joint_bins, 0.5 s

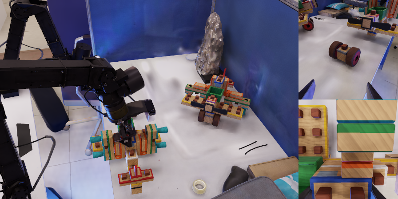R joints 8 90 75 -60 6 19, 333 -266 137, 23 -6 -97, -19 -98 1, 63. L joints -9 112 36 58 55 18, 356 85 73, 36 -92 -18, -93 -37 1, 66. Camera 161 -819 740, 31 71 -63, 92 -40 0

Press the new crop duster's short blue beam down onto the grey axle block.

162 156 175 106 136 161 64 131 113 118 121 126 129 193
